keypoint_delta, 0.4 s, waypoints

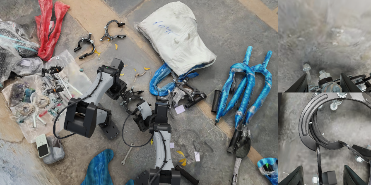R -2 1005 152, -55 76 34, 76 29 59, 47. L -101 1015 273, 16 98 -13, 62 0 79, 39. Camera 1068, 0 96 27, 100 0 0

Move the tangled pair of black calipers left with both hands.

R501500500531511525465486474 L499500500477500469525500530
